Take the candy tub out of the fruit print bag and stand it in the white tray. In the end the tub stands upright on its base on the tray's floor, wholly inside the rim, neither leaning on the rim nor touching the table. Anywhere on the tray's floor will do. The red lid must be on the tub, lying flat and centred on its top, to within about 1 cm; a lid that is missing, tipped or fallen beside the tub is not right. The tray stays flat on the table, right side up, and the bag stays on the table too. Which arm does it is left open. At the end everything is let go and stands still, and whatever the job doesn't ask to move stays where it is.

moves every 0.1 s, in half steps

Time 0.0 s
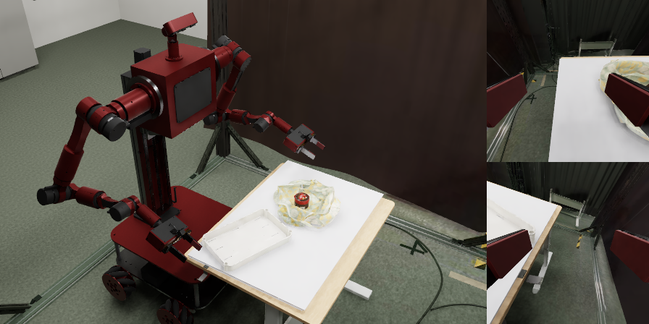C534 R451802543576537447455472415091e321783610 L588799703576535445441500419092e471795789

L500502490500502500500e508502497
L499504460499510503500e529506490
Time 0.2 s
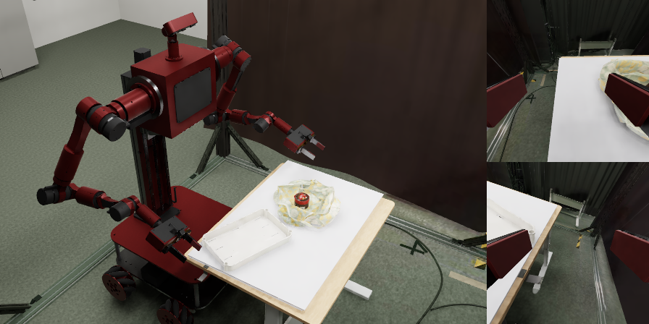C534 R451802543576537447455472415091e321783610 L588800702575536444440499420092e472796788

L496508423500520507500e556510479
L492508389501528509500e579512467
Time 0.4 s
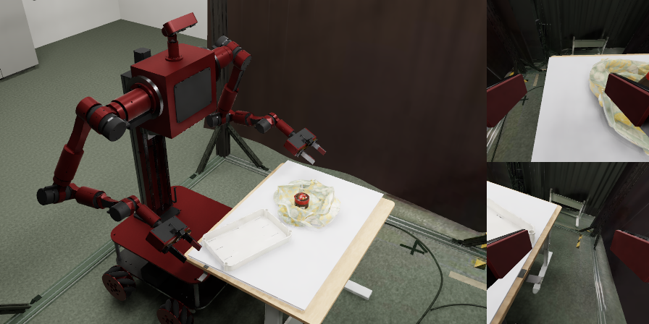C534 R451802543576537447455472415091e321783610 L587801692568538438434497425092e479797786

L483506366504536509500e601510460
L471500352508544509500e618504453
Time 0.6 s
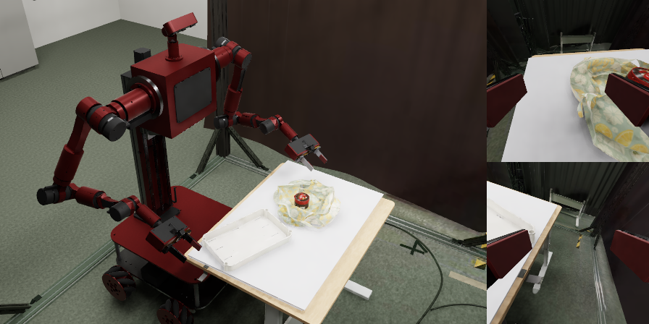C534 R451802543576537447455472415091e321783610 L584803677557542429424495436092e490798782

L457496350510552508500e627494449
L448492361513554505500e627484449
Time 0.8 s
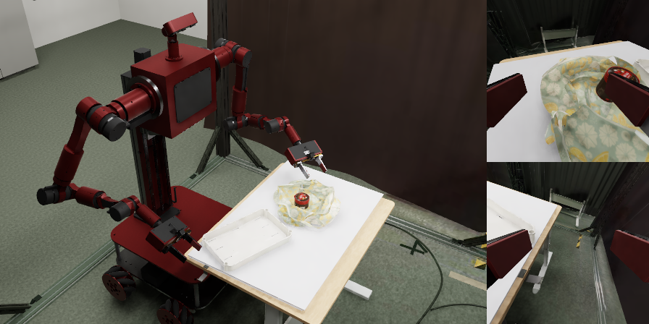C534 R451802543576537447455472415091e321783610 L579803661540547421412494452092e503797776

L439490377517556503500e631474446
L438488399517556500500e623464449
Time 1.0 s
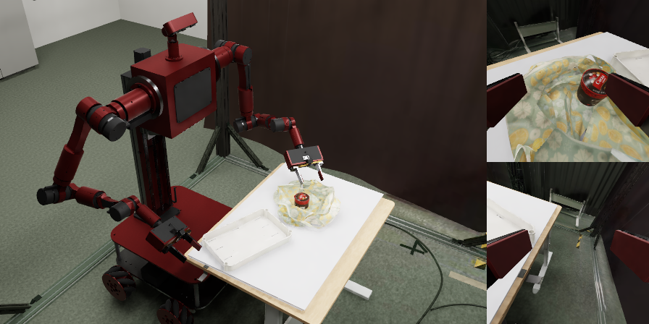C534 R451802543576537447455472415091e321783610 L572802648522553418404495471092e516794771

L441488424518552498500e613458456
L446488447519546496500e599456461
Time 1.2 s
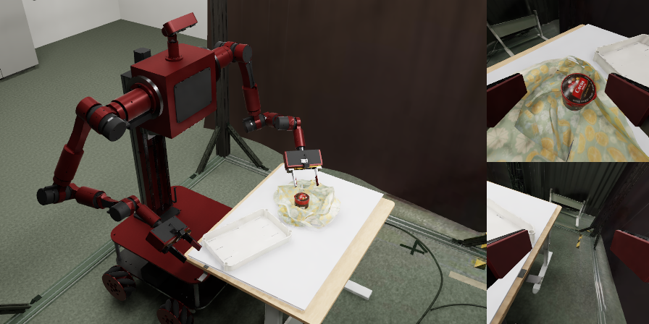C534 R451802543576537447455472415091e321783610 L566802642510557418401497485092e525791767

L458490468517538496500e581458469
L471492483512530496500e558466479
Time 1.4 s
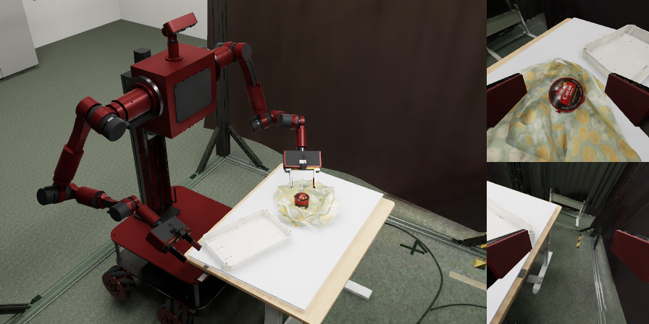C534 R451802543576537447455472415091e321783610 L561801638497562422400498502092e535786763

L485496493508518497500e534478489
L498496497501506497500e514492495
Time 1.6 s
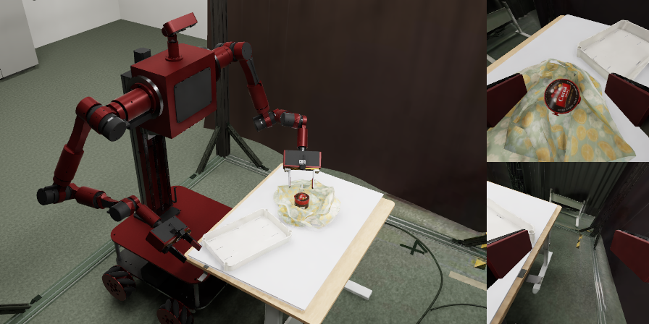C534 R451802543576537447455472415091e321783610 L559800638494564423400498507092e538784762

hold
hold
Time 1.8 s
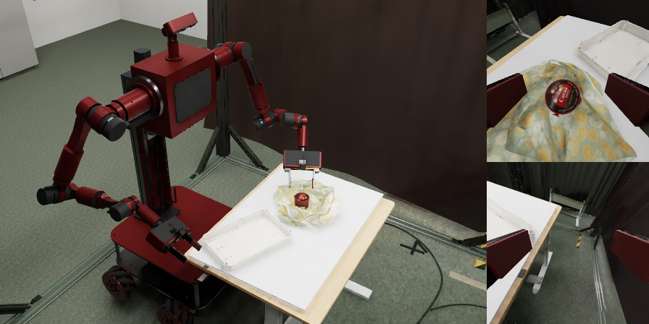C534 R451802543576537447455472415091e321783610 L560800637494563423400499507092e538784762

hold
hold
L501510497502512499500
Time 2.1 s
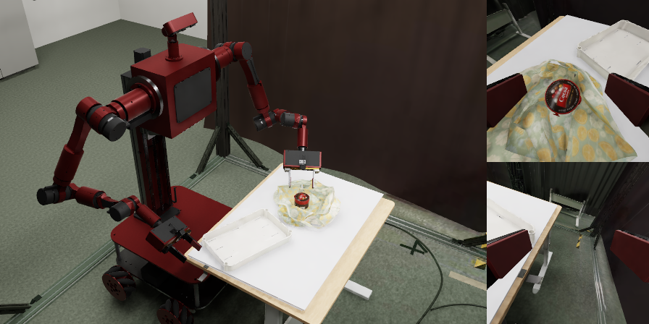C534 R451802543576537447455472415091e321783610 L559801637492564423400499509092e539783762

L502520496502524499500
L504522495500528500500
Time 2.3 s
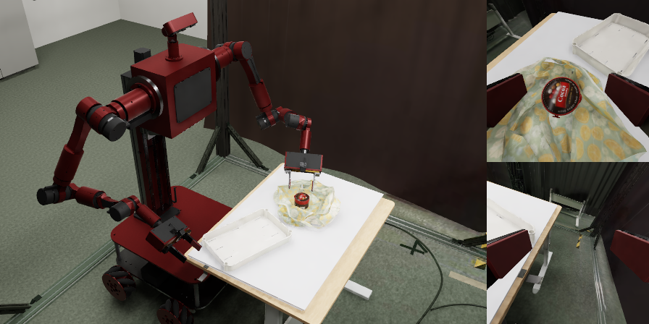C534 R451802543576537447455472415091e321783610 L559804637485564425402499519092e543780762

L505524497500526500500
L505524497500526500500
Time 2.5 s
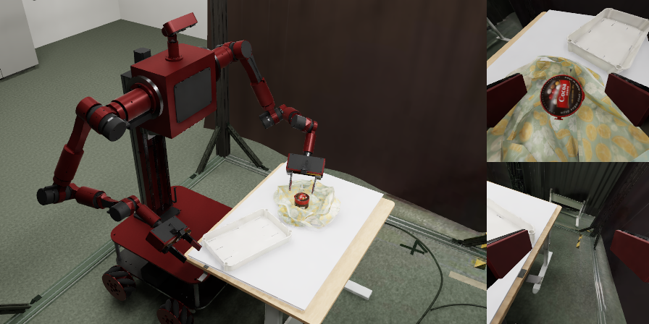C534 R451802543576537447455472415091e321783610 L559806637477564427404500529092e547777761

L504524495500528500500
L504524495500526500500
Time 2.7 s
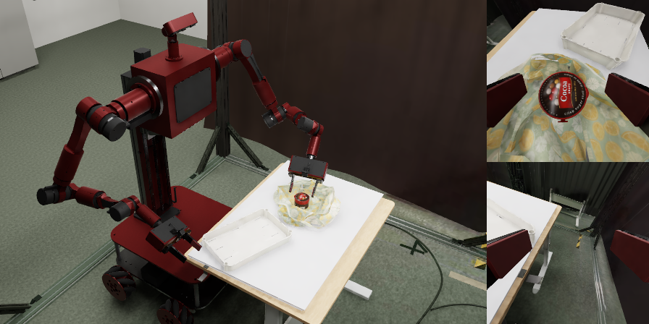C534 R451802543576537447455472415091e321783610 L560809637470564429408500539092e550774759

L502524496501526502500
L501524497501526502500
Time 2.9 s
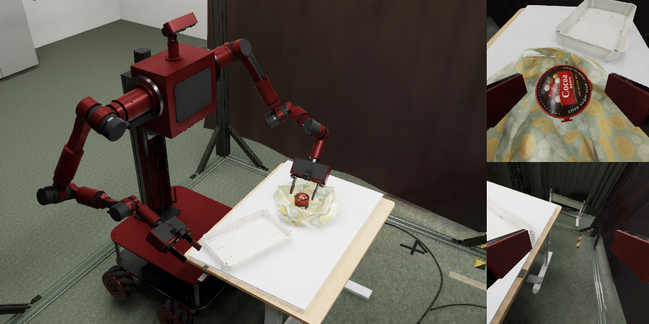C534 R451802543576537447455472415091e321783610 L560813637463564433412500548092e553771756

L501522497498526501500
L501520497498516501500
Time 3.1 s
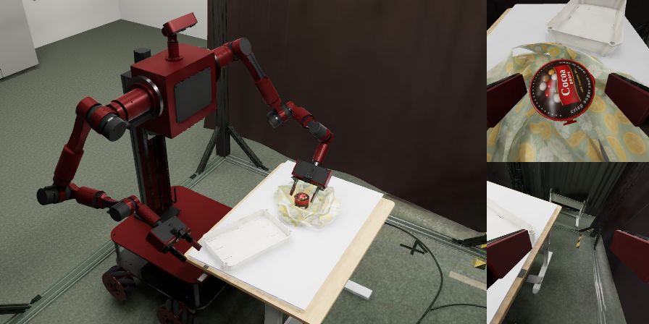C534 R451802543576537447455472415091e321783610 L560815637457564436417499556092e554769752

L502516496
L499514498
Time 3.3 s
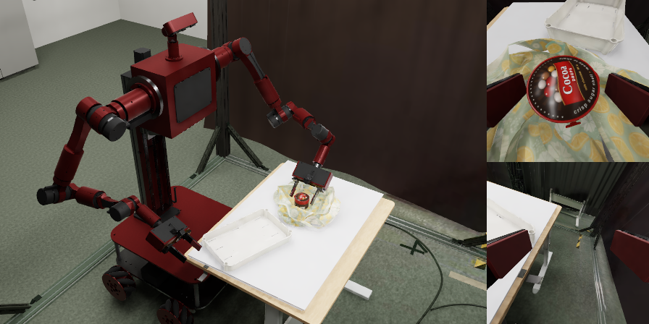C534 R451802543576537447455472415091e321783610 L560817636456564437418499557092e554769751

L500510500
L500506500500500500460
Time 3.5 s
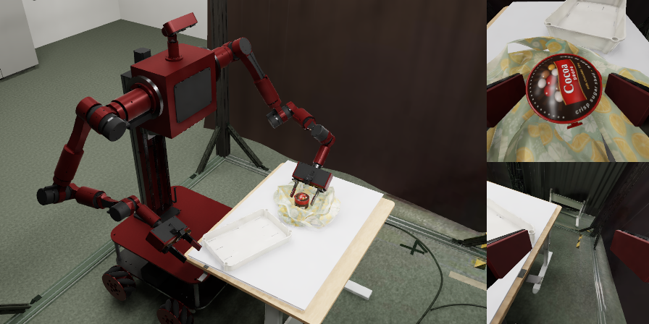C534 R451802543576537447455472415091e321783610 L560817636456564437418499557080e554769751

L500502500500500500460
L500500500500500500460
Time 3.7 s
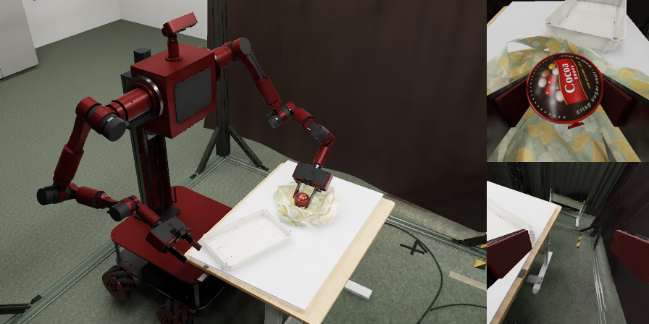C534 R451802543576537447455472415091e321783610 L560818636456564437417499556064e554769751

L500498500500500500460
L500500500500500500460
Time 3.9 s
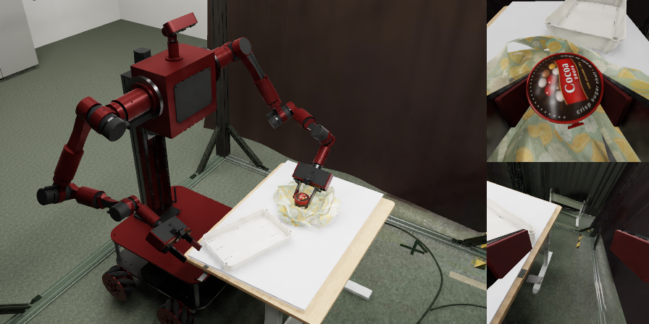C534 R451802543576537447455472415091e321783610 L560818636456564437417499556064e554769751

L501500502500500500460
L501488502
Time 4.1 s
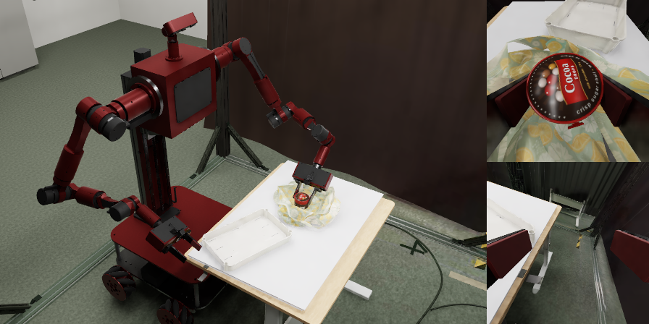C534 R451802543576537447455472415091e321783610 L560818636456564437417499556064e554769751

L500476500
L500472500
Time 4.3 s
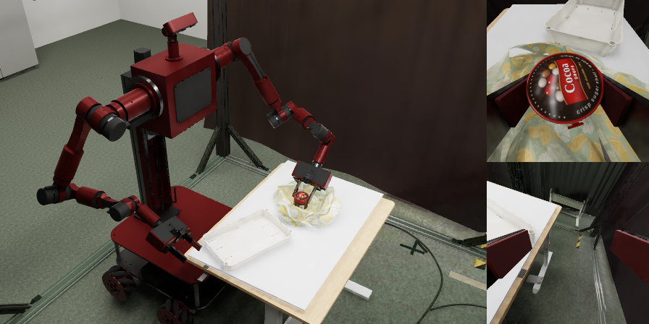C534 R451802543576537447455472415091e321783610 L560815636456564437418499557064e555769751

L502472499
L502472499
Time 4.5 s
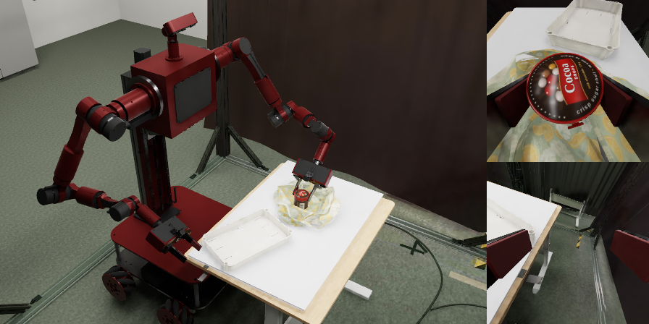C534 R451802543576537447455472415091e321783610 L560812636456564437417499556064e555768751

L500472500
L500472500
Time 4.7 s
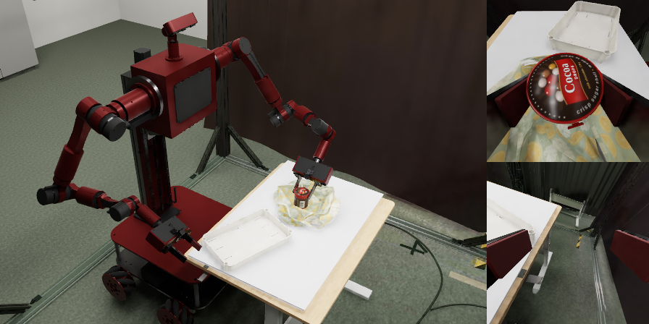C534 R451802543576537447455472415091e321783610 L560809636456564437417499556064e556767752

L501472502
L501472502
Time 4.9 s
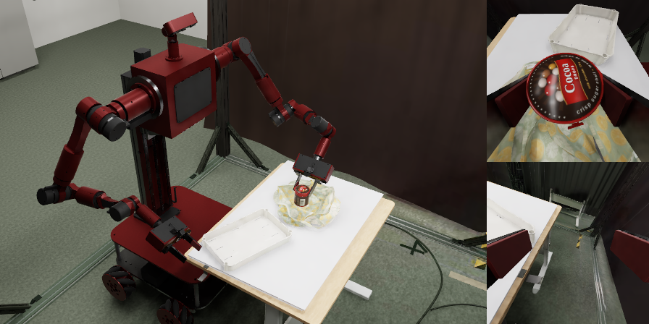C534 R451802543576537447455472415091e321783610 L560807636456564437417499556064e557767752

L502472499
L502472499
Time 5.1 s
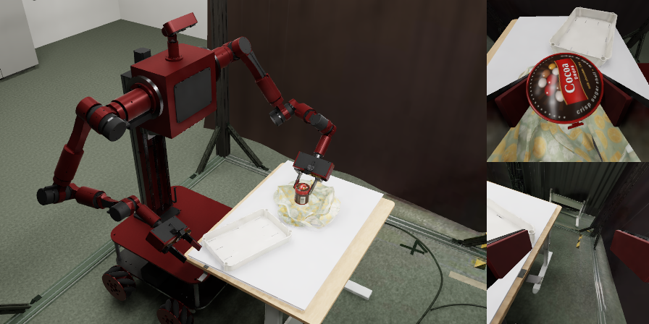C534 R451802543576537447455472415091e321783610 L560803636456564437417499556064e558766752

L500472500
L500472500
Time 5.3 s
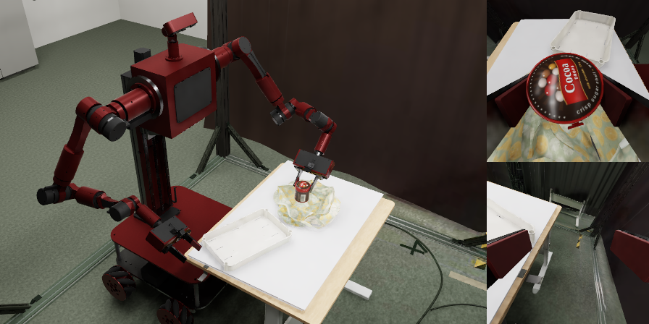C534 R451802543576537447455472415091e321783610 L560800636456564437417499556064e558765752

L500472500
L501472502
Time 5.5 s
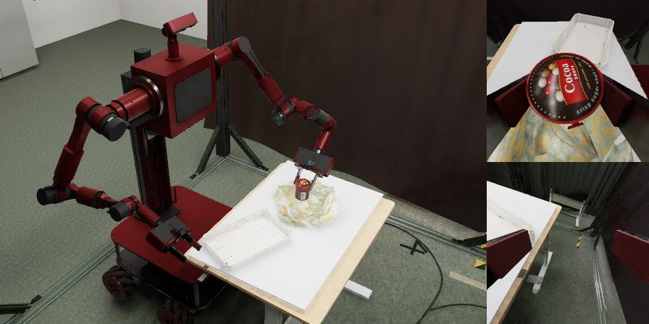C534 R451802543576537447455472415091e321783610 L560797636456564437417499556064e559764752

L500470500
L500470500
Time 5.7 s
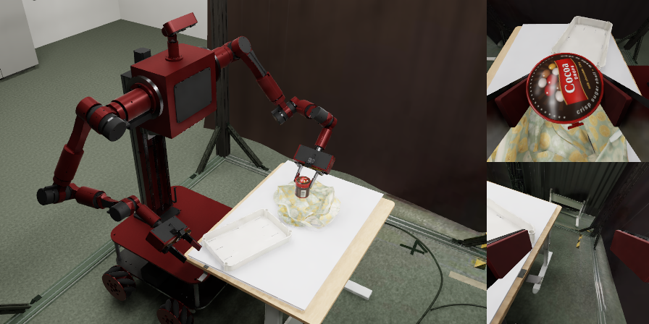C534 R451802543576537447455472415091e321783610 L560794636456564437417499556064e560763752

L502472499
L502484499
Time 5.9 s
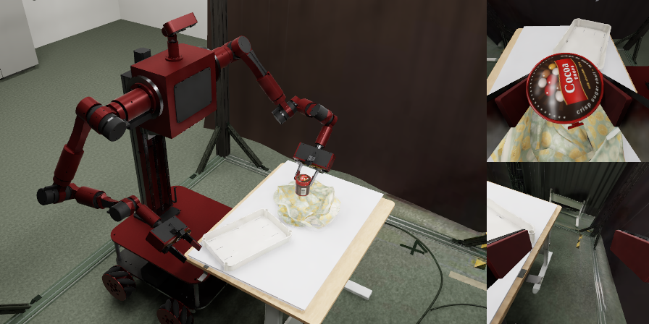C534 R451802543576537447455472415091e321783610 L560792636456564437418499557064e561762752

L500494500
hold
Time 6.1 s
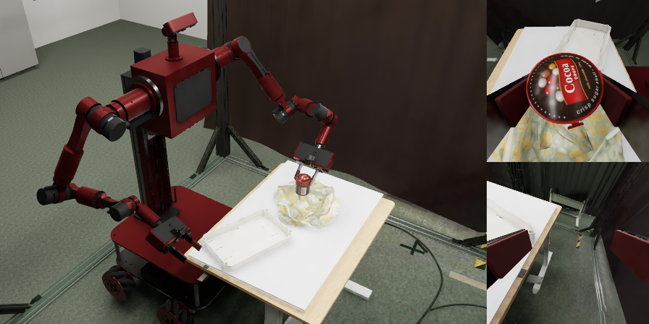C534 R451802543576537447455472415091e321783610 L560792636456564437418499557064e561762752

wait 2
L482510481503498501490e495504486
L432532433506498501490e479512452
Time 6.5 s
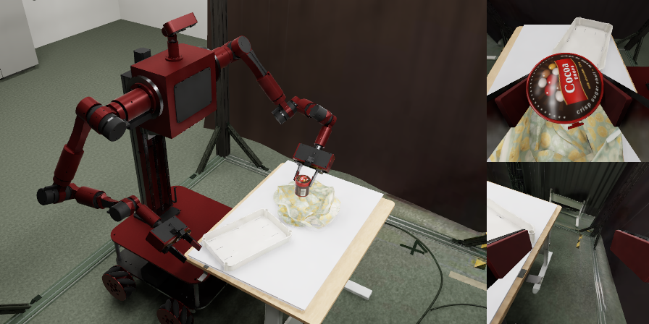C534 R451802543576537447455472415091e321783610 L557794632457565438417498555064e560762749

L368548382506498501490e459518412
L324542357e444516390
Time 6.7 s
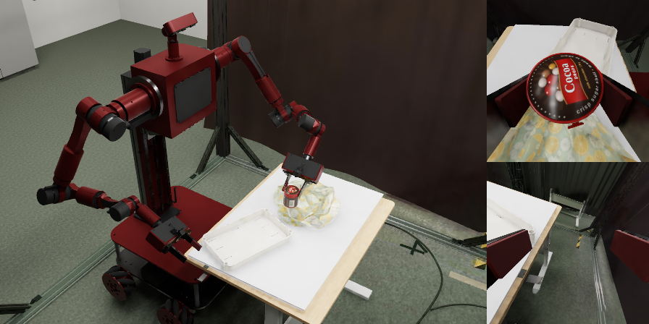C534 R451802543576537447455472415091e321783610 L542799619457566438416496554064e555764739

L299524357496504498490e435512384
L316502381493506497490e439504401
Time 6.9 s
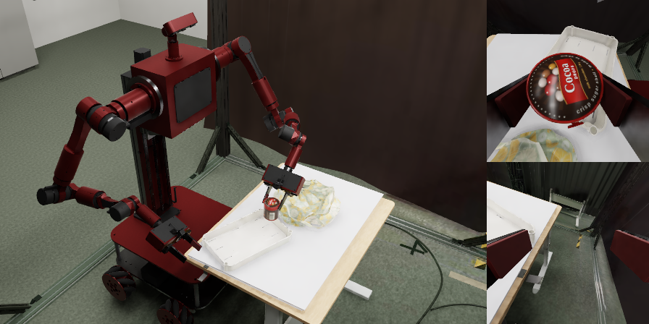C534 R451802543576537447455472415091e321783610 L520801604457565438417497555064e549765728

L377492427493504497490e459500436
L449492472e483500475
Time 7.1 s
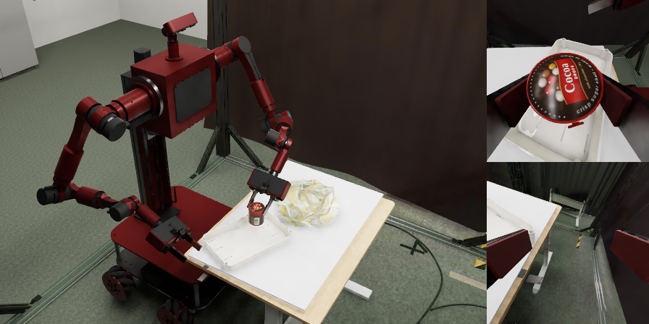C534 R451802543576537447455472415091e321783610 L509799598456564437418499557064e545765722

L491498497
hold
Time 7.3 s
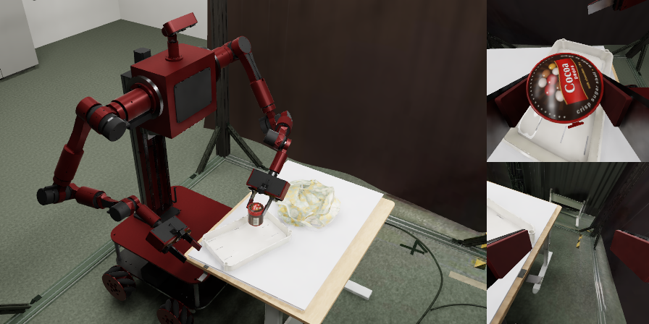C534 R451802543576537447455472415091e321783610 L509799598456564437418499557064e545765722

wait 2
L500512500
L500524500
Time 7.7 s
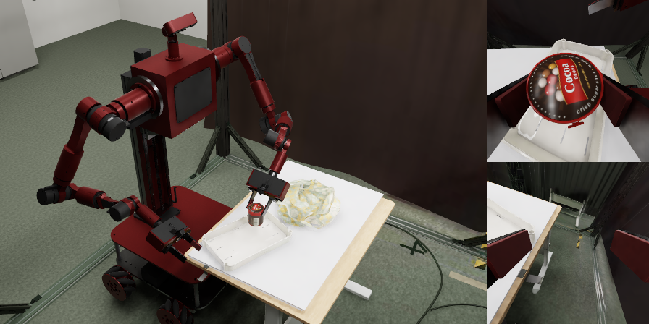C534 R451802543576537447455472415091e321783610 L509801598456564437418500557064e544766722

L500518500e464530498
L500518500e453534496
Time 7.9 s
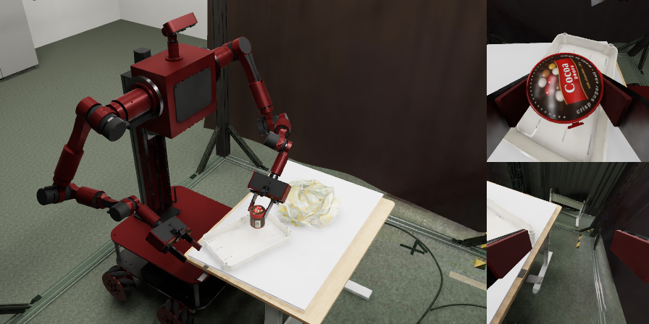C534 R451802543576537447455472415091e321783610 L511803598457565437417500556064e542768722

L494524499
L497528499
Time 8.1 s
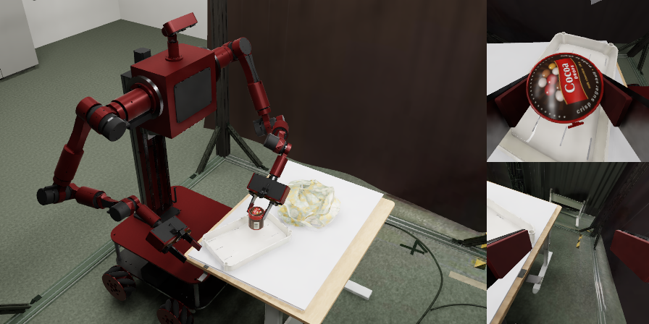C534 R451802543576537447455472415091e321783610 L510806598457564437417500556064e538770722

L500526500
L500526500e467522498
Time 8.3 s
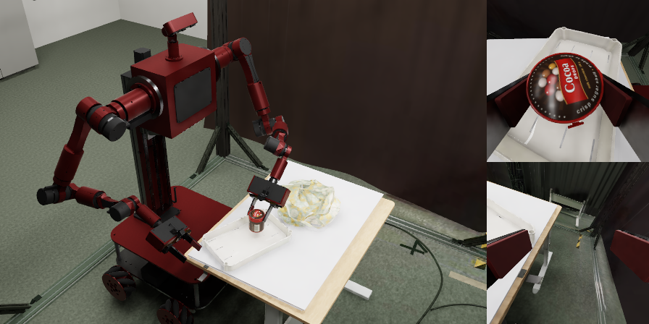C534 R451802543576537447455472415091e321783610 L510809598457565437417500556064e536772722

L500528500e462524497
L496528501
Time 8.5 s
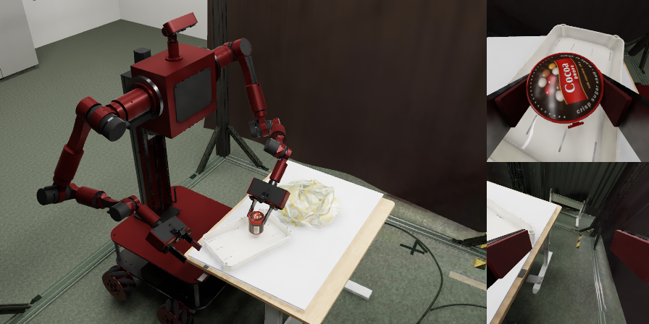C534 R451802543576537447455472415091e321783610 L510812598457565437417499556064e533774722

L498526501
L500524500
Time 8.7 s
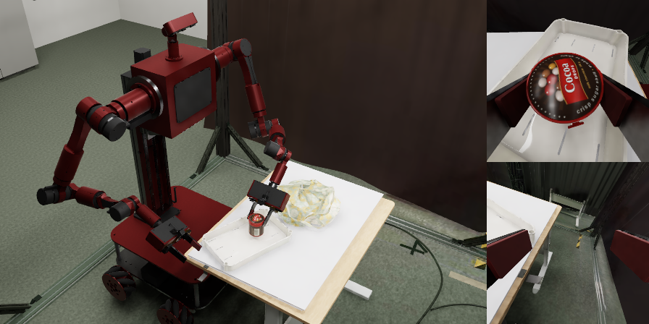C534 R451802543576537447455472415091e321783610 L510814598457565437417500556064e532775722

L500520500
L500516500e482510498
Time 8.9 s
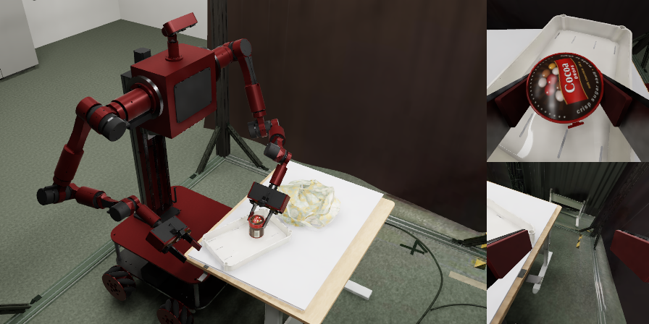C534 R451802543576537447455472415091e321783610 L510817598457565437417500556064e531775722

L498512501e482510498
L497506499
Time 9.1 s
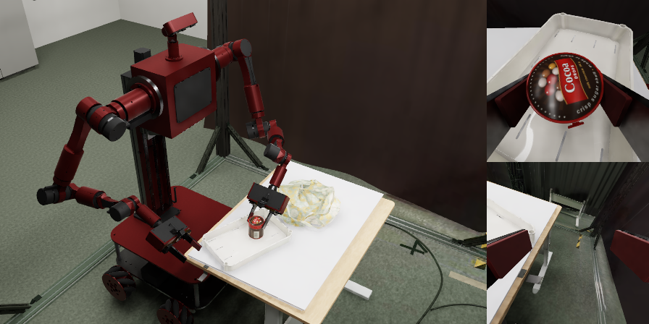C534 R451802543576537447455472415091e321783610 L510818598457565437417499556064e530776722

L500506500
L500504500500500500528
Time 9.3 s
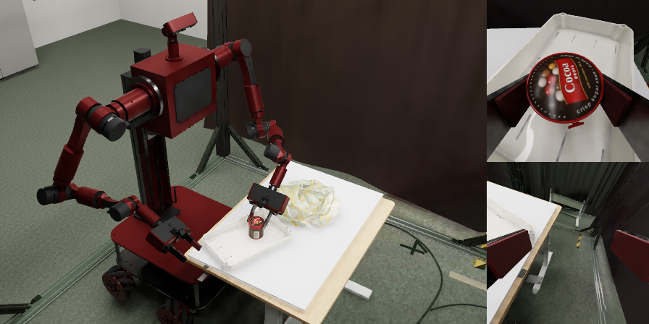C534 R451802543576537447455472415091e321783610 L510818598457564437417500556069e529776722

L500500500500500500528
L500500500500500500517
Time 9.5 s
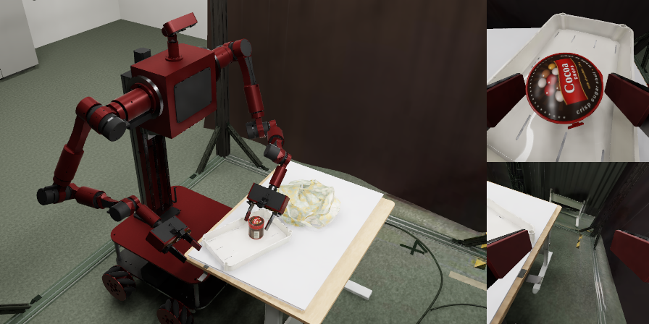C534 R451802543576537447455472415091e321783610 L510818598457564437417500556091e529776722

hold
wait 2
L502494503
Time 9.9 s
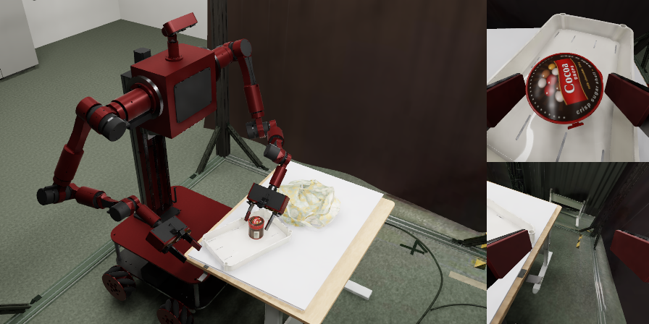C534 R451802543576537447455472415091e321783610 L510817598457564437417500556091e529776722

L503488505
L505482507
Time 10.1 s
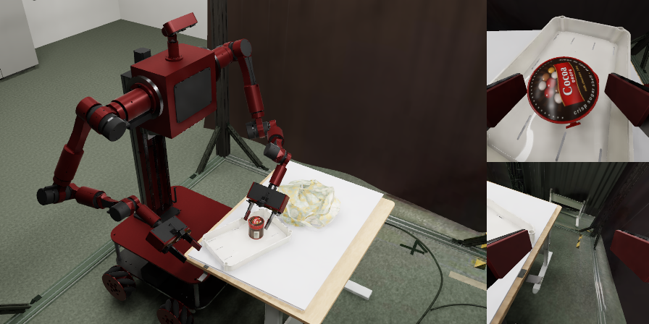C534 R451802543576537447455472415091e321783610 L509816598456564437418500557091e529776722

L507478510
L508476512
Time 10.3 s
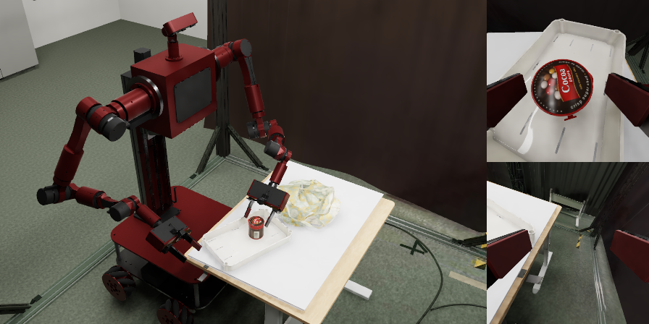C534 R451802543576537447455472415091e321783610 L510814599456564437418499557091e531776723

L510476510
L510476510
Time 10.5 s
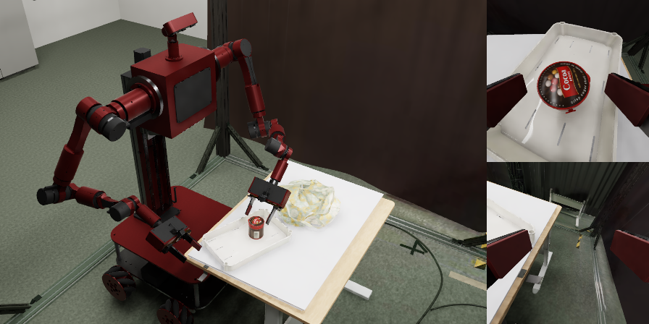C534 R451802543576537447455472415091e321783610 L511812600456564437418499557091e531776724

L507476510
L508476512
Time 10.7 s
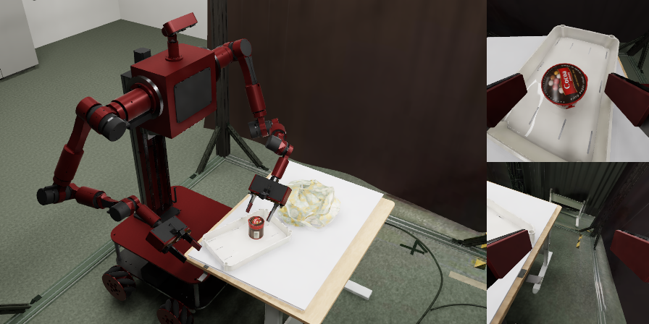C534 R451802543576537447455472415091e321783610 L511809601456564437418500557091e533776725

L508476512
L508476512e502500503
